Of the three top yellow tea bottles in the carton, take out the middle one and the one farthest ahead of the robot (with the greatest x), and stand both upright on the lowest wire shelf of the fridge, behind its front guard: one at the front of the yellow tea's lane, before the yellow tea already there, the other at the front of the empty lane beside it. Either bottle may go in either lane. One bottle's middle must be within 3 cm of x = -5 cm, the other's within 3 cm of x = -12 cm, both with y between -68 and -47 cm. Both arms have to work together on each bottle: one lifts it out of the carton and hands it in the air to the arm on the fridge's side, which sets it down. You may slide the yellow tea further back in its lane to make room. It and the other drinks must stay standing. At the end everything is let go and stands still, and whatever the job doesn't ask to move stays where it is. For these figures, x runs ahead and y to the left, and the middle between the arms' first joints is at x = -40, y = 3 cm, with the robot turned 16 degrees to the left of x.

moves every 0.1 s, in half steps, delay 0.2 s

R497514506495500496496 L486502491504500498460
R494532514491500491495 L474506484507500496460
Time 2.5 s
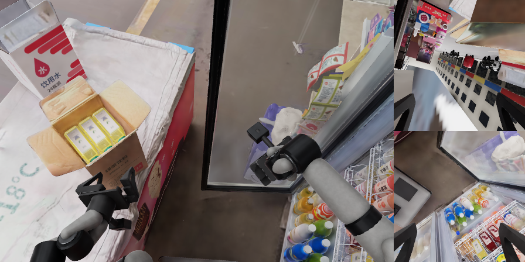C561 R558688332503595532579478557089e591638253 L453674320509539592405531496089e410718232

R491560527485498483500 L445508472513498491470
R491580531478496480500e448498574 L430510464518498486490e554584483
R496604527475494477500e446504575 L398516460528494476500e582612498
R497604520477492478500 L379514461539490471500
R505598506483490484500 L371520468547484465500
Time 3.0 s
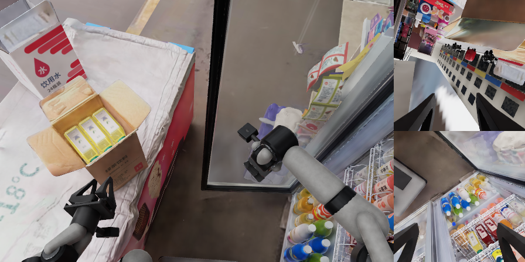C561 R558701337515597521576475561085e586638263 L441676314510529595407537498044e419730230

R528604490485490488500 L375524477550480461500
R552602475486490489500e511520508 L390518496550480456500
R559594470486490491500e512512496 L398510512549480455500
R562578463486488489500 L414502526544478455500
R557572462486488489500 L422500531542478451500
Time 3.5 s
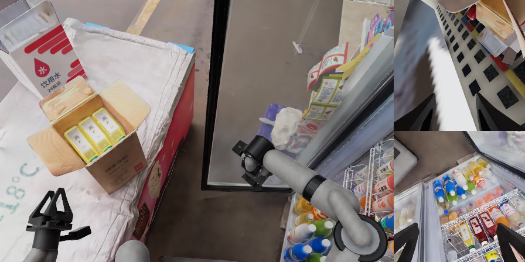C561 R564726336527596509566475571085e583644273 L410682310495491599422563502044e446751251

R568574449480490488500 L432496538537480449500e586458618
R573574440476490488500 L433490541533480447500e575458585
R572562443477488485500e497502495 L441490542526480446500
R573558440476488483500e491500500 L444484549527482443500
R574546444475488482500 L449480549523482445500
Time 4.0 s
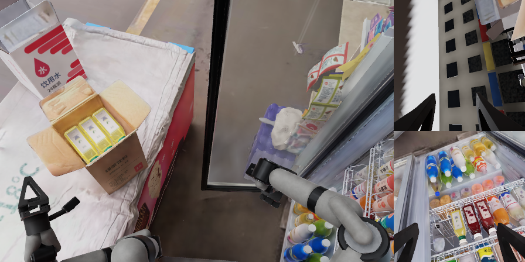C561 R581743325538592498555479581085e586648272 L389682319464471589455589511044e467743283

R573536453477486482500 L451482550520484443500
R579536444475486482500 L459484548519486441500
R582536440474486480500 L465486550519488441500
R574528448476484481500 L470494551517488442500
R569524451477486482500e517524502 L474500554517490442500e544400533
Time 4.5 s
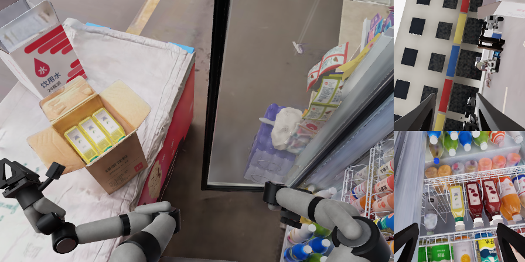C561 R601755309554582483543490590085e586649273 L375679330436482575502597525044e482724300

R551520460482490487500e523524497 L487508558516490440500e544398524
R533518463487496493500 L498508562514490439500
R515510477492498497500 L512510563512488440500
R507504487 L516520562512488440500
R502502495e518510491 L528526567512486440500
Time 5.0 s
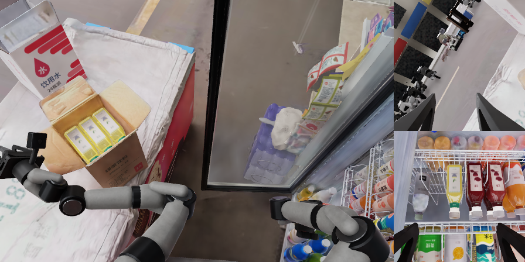C561 R613760301565573479532498595085e588652274 L369682342424512564546579540044e493701307

R502502495e521512489 L532528567508486442500
R501506488 L554526565506484443500
R501504488 L569530555505482444500
R499502494 L582532545500482444500
R500502496 L589536542497484443500
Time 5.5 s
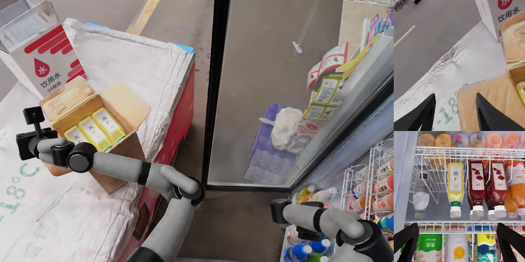C561 R614760300566572478532499595085e590654272 L378692356432549554573541555044e497684307

R500502496e514508493 L598540533495486442500
R500502496e516510492 L600542523493486443500
R502504490 L599550514491490444500
R502504490 L596558507491494444500
R501502493 L576556499491496453500
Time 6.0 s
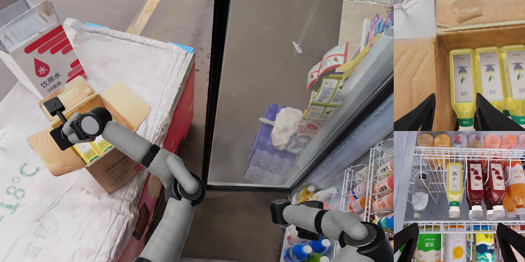C561 R614760300566572479532499595085e591655271 L405704364460581543576503565044e496673306

R501502493 L561544500493498461500
R502502495 L542530499495500473500e479466490
R502502495 L526522498497500481500e483466489
R502502495e511508494 L505502502501500493500
R502502495e511508494 L497492504
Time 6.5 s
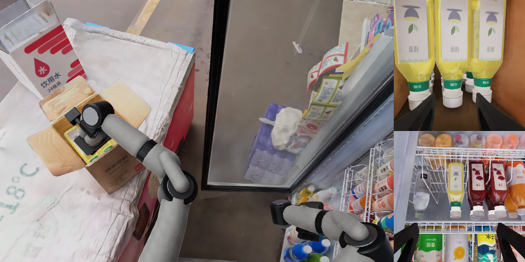C561 R614760300566572478532499595085e592655271 L423718363491593535571481567044e492667305

R500504491 L496498502
R500504491 L496502500
R499504494 L496502500
R501504493 L496502502
R501504493 L496502502
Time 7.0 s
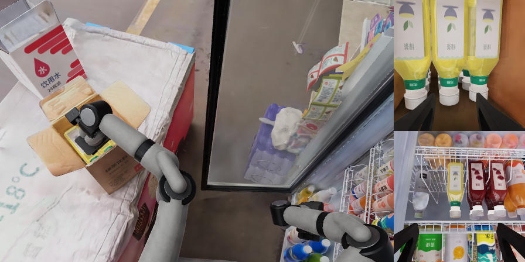C561 R614760300566572479532499595085e593655270 L423717364493593536571480567044e491665304

R499502494 L496502502
R500502496 L496502500
R500502496 L496502500
R500502496 L496502500
R500502496
R500502496
R500502496
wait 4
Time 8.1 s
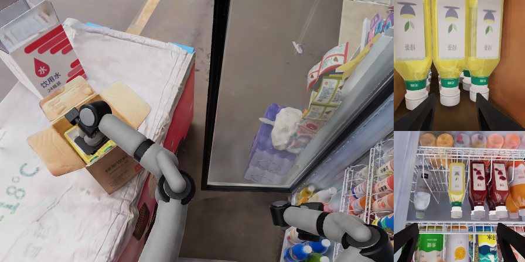C561 R614760299565572478532500595085e593656270 L423717364493593536571480567044e490665304

hold
L501512502494502497500
L500524500488504495500
L500548496480504488500
L497562495477504485500e430498509
L500570491477504482500e432502508
L501558488483502484500
L501542493491500491500
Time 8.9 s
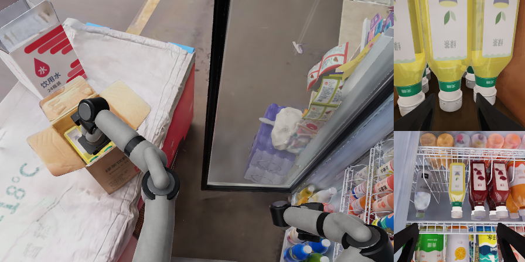C561 R614760299565572478532500595085e593656270 L425727364503597522573483566044e481665306

L504542495495500494500
L508548498495500496500e488512504
L506544503e489510501
L504534503497500499500
L500526504
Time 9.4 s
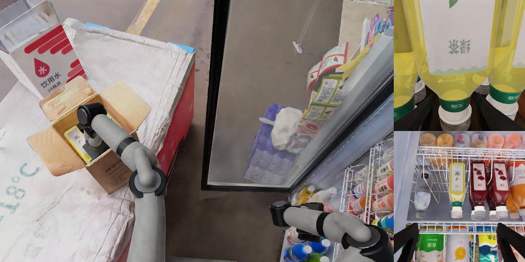C561 R614760299565572478532500595085e593656270 L426739363510598515572482567044e474668307

L498518501
L498514496
hold
hold
hold
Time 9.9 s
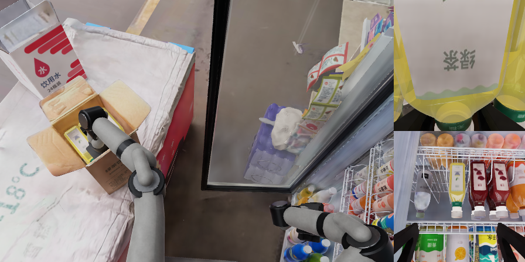C561 R614760299565572478532500595085e593656271 L427743364511598515572482567044e473670308

R491508505501506502500 L500500500498500501460
R483514506502512504500 L500500500500500500460
R469528509503522510500 L500500500500500500462
R463534512502528512500 L500500500500500500462
R450546517504536516500 L499484498501500502463
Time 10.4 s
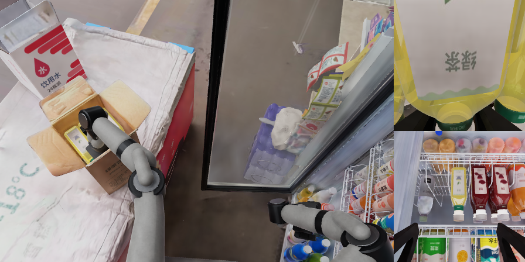C561 R611762301562574475537500593085e594659272 L426743364510598515572482567039e473670308

R444554518503542519500 L499468498e496470488
R439562520502542521500 L499452498503500501490e496460484
R442562519500544522500 L493432504506498503490
R441560521499544525500e493552530 L491426505509498504490
R441556521500544527500e486544530 L496428505509498504464
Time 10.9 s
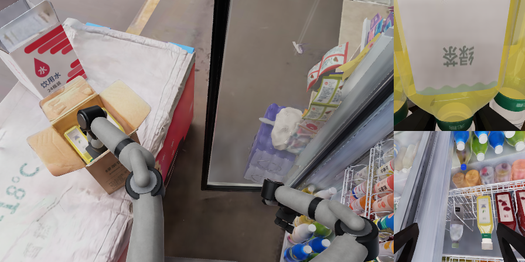C561 R596773307537584461566506575085e596672279 L427740363510599513572483567037e473666306

R441550530502542526500 L496424505508498512466
R439546534502542526500 L496418505508498520466
R464532514501524515500e491526514 L498440505506500517467e532478488
R489516501500506504500e494504505 L501464511505502509490e516490496
R480516513501518511500 L507468514507500514490
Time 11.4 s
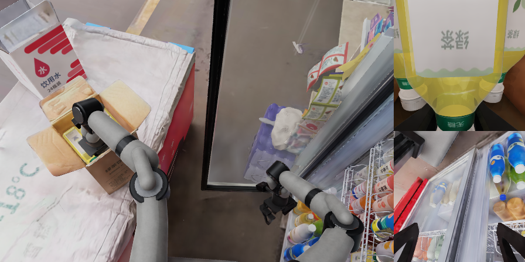C561 R582785313500589454586523546085e595684285 L425726362502598518572486568034e477660304

R479510524504518512500e495512507 L506472511507498514490e540508499
R491510509500508504500e494506505 L508476512505502509490e528508501
R475520508498518510500 L515472517509502513490
R474516516501518511500e495516507 L507478510506498512490e538512499
R468524517500524518500 L517454520512500519490
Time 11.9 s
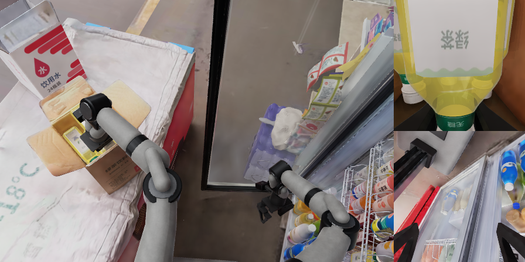C561 R578788315489588454589530536085e594687286 L426721364494598521572490568034e485661303

R456530520499534525500 L525436532521500523490
R448534527500544531500 L526420536526500525490
R447534520499542532500 L526414545528504519490
R450532521498542530500e491536505 L529420552524510512490
R451528523496542531500e490536503 L535422559522514511490
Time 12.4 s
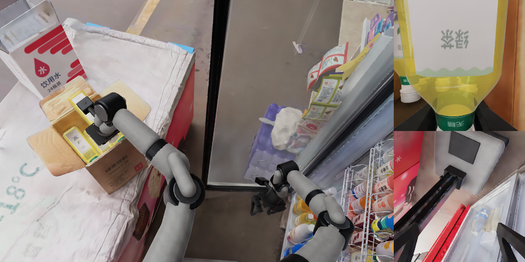C561 R568794320460583462587547511085e594694287 L430710369479592534572492568034e496663301

R451522527499540532500 L555426568518522509490
R469516514499524521500e498526496 L542446546513516507490e508496498
R472516512498526519500 L553454549512520505490
R481508515500520513500e497518499 L529470530506512503490e504498498
R475512517498526519500 L553476542505522502490
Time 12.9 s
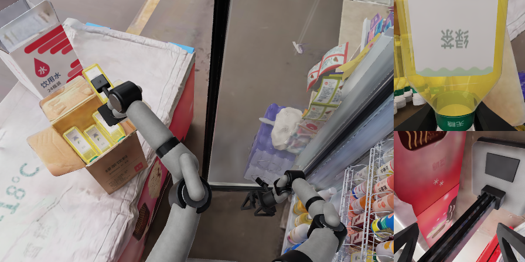C561 R558799324432570477573567485085e593702286 L441698382479586547581488557034e500662300

R466516522496534527500 L577476553505530502490
R473516514497526520500e497530495 L558474542506522503490e500494500
R472514510497526520500 L573476541507524501490
R467510524499534528500 L593482544504532500490
R469514527496540531500 L625506541498542496490
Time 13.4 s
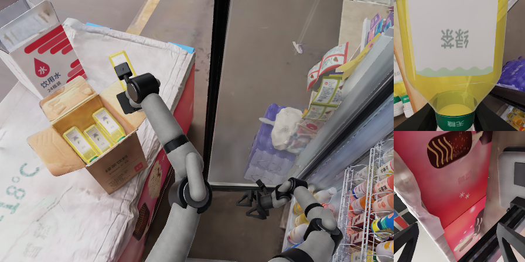C561 R552802327417556492555577469085e593709285 L456696392488585552590487541034e500662300

R467520515494540532500 L633526526494542492490
R462516517495540534500 L614550502486532489490
R465512523495540534500 L599566487482528487490
R469512523493542535500 L578588469476522483490
R469512518493540535500 L562598454470516482490e479500504
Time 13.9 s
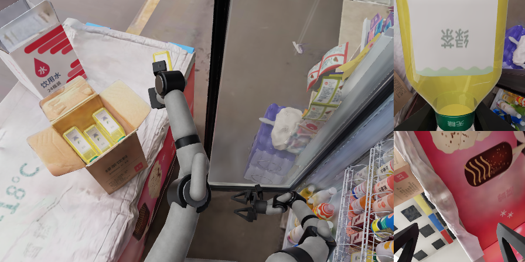C561 R544804333407531520519587454085e591719281 L483706397509589545598483513034e499662301

R472512516492538533500 L536606448469506480490e473506505
R474510520493538530500 L511600452473500478490
R480508517494532528500 L485592454476492481490
R484506513496526522500 L486604447475488477490
R489504510497520515500 L497610437472486476490
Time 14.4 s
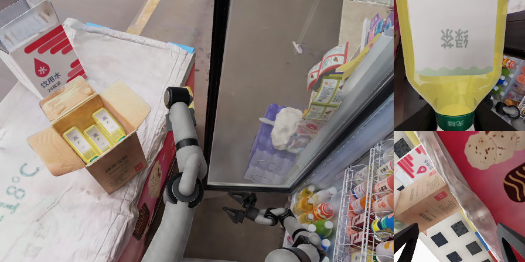C561 R537806337413506549478584450085e588730277 L496734384530594518594468511034e495667303

R492502506497514513500 L500606435473486478490
R493498508499506507500 L504602430475484477490
R495500507 L508600428476482474490
R503502505e503506492 L523600427478484471490
R504504503e503506489 L537598427481484467490
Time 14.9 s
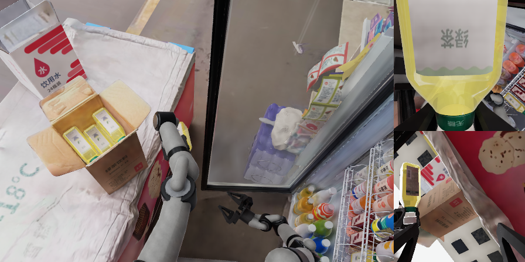C561 R534806339419498559463579452085e585734274 L495763366547588499583456533034e493677305

R495504494 L550592431487486462490
R495508491 L561588435491486457490
R498506496 L575580441497486450490
R500504500 L581576443500488448490e502578495
R500504500 L575558453502492452490e507576492
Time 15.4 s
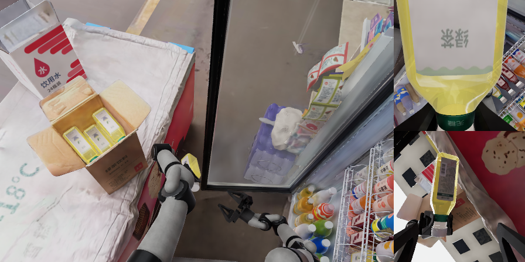C561 R534805340420496560461579453085e585735273 L508788347574567495561437549034e491690306

R500506500 L573546458505494457490
R500504500 L562524472505496466490
R499506498 L547508487505496475490
R500506500 L523498501504498487490
R499506498e503506492 L508494507503498494490e508506498
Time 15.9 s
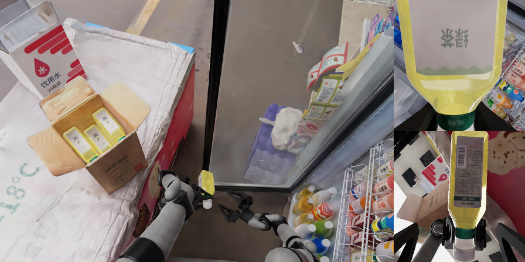C561 R534805340420496560462580453085e585736273 L523801336592539501534420551034e490705304

R501506497e504504491 L505492509e511502499
R497504495 L506490508
R500506496 L518488504
R499504498 L516488505
R498504496 L514488506
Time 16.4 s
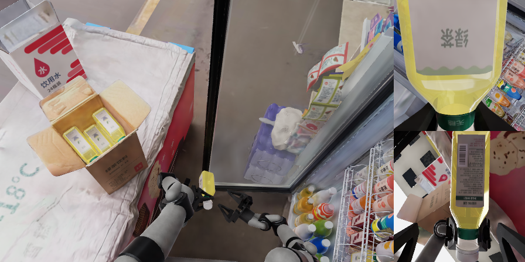C561 R534806340420496560461579453085e585736272 L522802336593537503531419550034e490707304

R499504498 L514488506
L513488507
R499506498 L513490507
R499506498 L510492506
R499506498 L507492505
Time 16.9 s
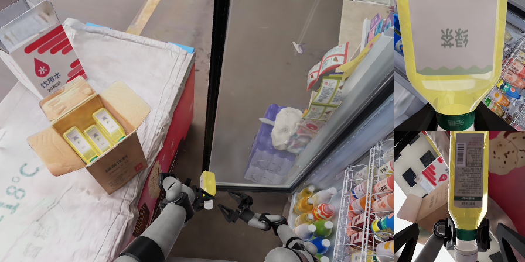C561 R534805340420496560461579453085e586736272 L523802336593536503530419550034e490707304

R499504498 L506492503
R499506498 L506492503
R500506500 L506492503
R500506500 L506494503
R499506498 L507494505
R502506499 L505494504
R502506499 L505494504
R499506498 L505494504
R501506497 L505494504
R500506500 L505496504
R500504500 L505496504
R499506498 L503496505
R500506500 L504496503
R500504500 L502496504
R500506500 L502496504
R500504500 L502496504
R499506498 L502496504
R502506499 L502496504
R500504500
R499504498
R500504500
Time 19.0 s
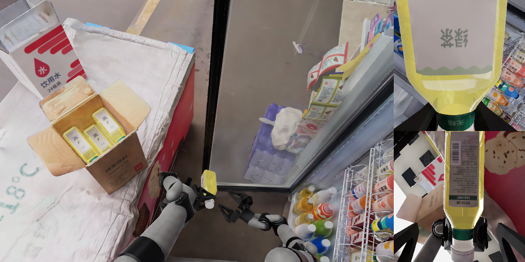C561 R534805340420497560462580453085e586736272 L524801337593535503529418549034e490707304

hold
R488504506497498495500
R477504512496496488500
R458502524496494484500
R454498542496496484500
R453498544499498489500
R448500538e470524507
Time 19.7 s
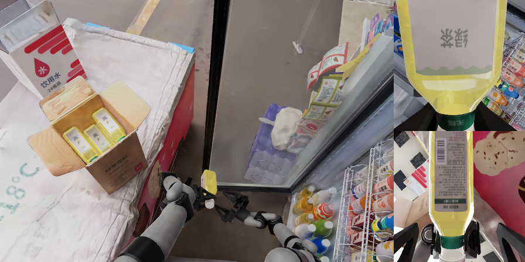C561 R529807341418505557469580449085e585736273 L524801337593535503529418549034e490707304

R457502529e470528499
R465506516
R475512499
R489508501
R504506503
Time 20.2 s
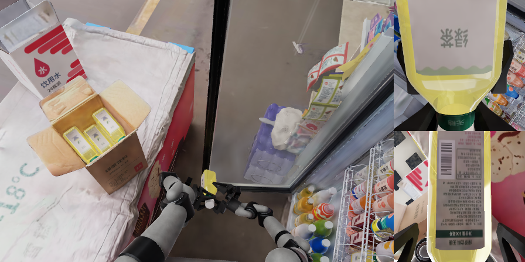C561 R519806349418506556472582450085e581738275 L524801337593535503529418549034e490707304

R504508500
R504508500
R503506501
R503506501
R503506501
R500506500
R503506501
R503506501
R501506502
R503506501
R504508500
R503506501497500499460
R503506501497500499460
R503508501498500496460
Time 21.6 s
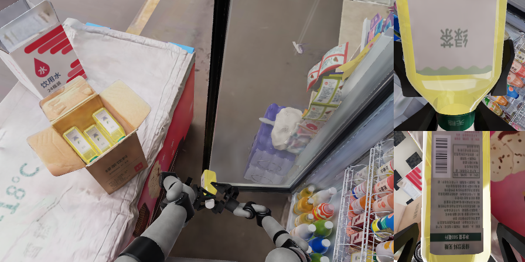C561 R519806349418506557471581450077e580738275 L524801337593535503529418549034e490707304

R499508498498500496460
R500506500499500498460
R498504501499500498460
R497504499
R499506498
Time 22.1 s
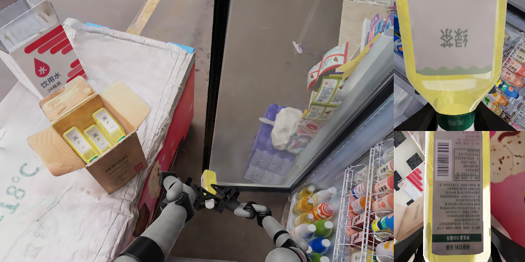C561 R519806349418506557471581450058e580738275 L524801337593535503529418549033e490707304

R498504501
R498504501
R498504501
R498504501
R498504501
R500504500
R500504500
R500504500
R498504501
R499504498
R502506499
R500504500
R500504500 L499502498498500501514
R502506499 L499502498498500501514
R500506500 L499502498500500500513
L498504496
L498504496
L498504496
L498504496
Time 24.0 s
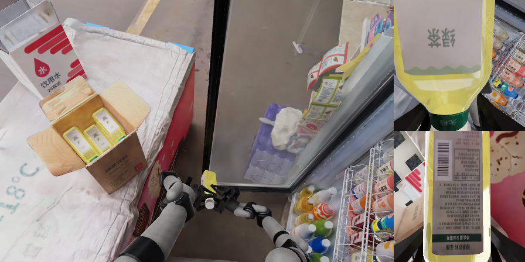C561 R519807349418507557472581449058e580738275 L525801337594535503529418549047e490707304

L480502497497496504500
L465500498498494505500
R507504492499494494490 L441482512503494514500
R519508488500488487490 L422470524504494521500
R534506478501478479490e524490494 L439438556508502528500
R543506474501470472490e529482496 L462414578509510531500
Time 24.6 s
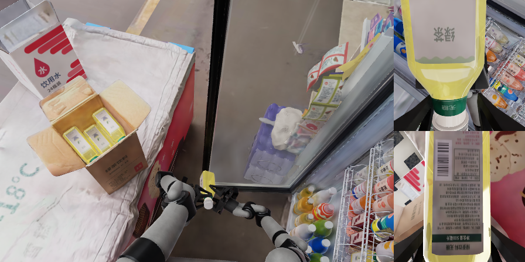C561 R518808348417509555474582448058e580738275 L518799338592540506531419550047e492703304

R548494471505464470490 L474402581511518535500
R551486472506458468490 L477402573509518536500
R554478474505456466490 L473402566510516537500
R556480473506456463490 L473398566512516537500
R560480467504454464490 L473394561515514537500
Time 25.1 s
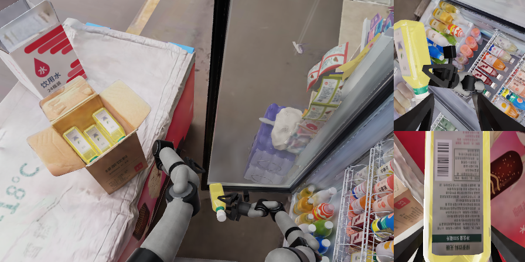C561 R531814336411537527517582445058e587732276 L510775358579561504555426538047e495688305

R562482463502454465490 L469394559517512538500
R567482463500454464490 L465392559520510539500e491436491
R568480465500454464490 L469390559522510538500e484436490
R568476465500454466490 L458386562526504536500
R571476463499454467490 L443386563528498537500
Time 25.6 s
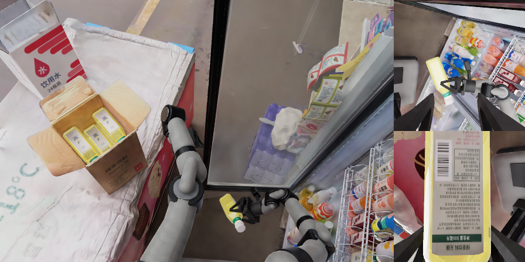C561 R548815323425565491563567461058e592721280 L507747373557582506580442518047e497673304

R576474461496454466490 L445392560528496533500
R544478482498472479490e508470507 L461440534516496519500e500480496
R543478482499472480490 L461442534516494519500
R526484489498480488490e505478504 L465468523509494513500e500496500
R543476478497472481490 L446444530518490518500
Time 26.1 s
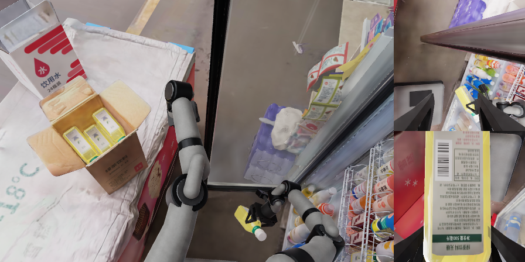C561 R565812313453582467588545486058e595712282 L501720387538589525591460505047e498663301

R534482487498480488490e504478503 L454462519513490511500e507496496
R555478476496472479490 L446438530520488517500
R532482488498482488490e502480504 L465460520513494511500e506500499
R551474476493472481490 L438448528518486513500
R572472465490460472490 L415436535523480513500
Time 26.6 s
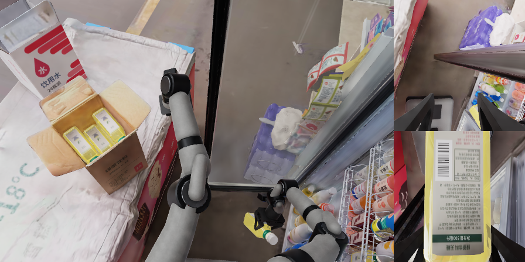C561 R575810307474586456595531504058e596707282 L492706394527588540595468505047e499661300

R552474478494472480490e502472504 L427460524515482512500e494502505
R551474476493472481490 L407484498507476505500
R574466469491460473490 L375492484506466499500
R592454459484452470490 L348500466503458496500
R557468475489474483490e497466504 L401504474499474498500e487506509
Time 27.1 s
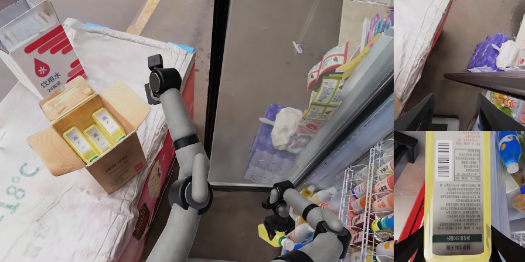C561 R590806298506584447594512531058e596702283 L478695398516582555595473513047e500661300

R560468476491476482490e493464508 L407518469495474494500
R579456470485464476490 L394540451490468489500
R595446467480452470490 L371564434486462487500
R593442463478456471490 L369574426484460486500
R591440467476458472490 L386572424484464486500
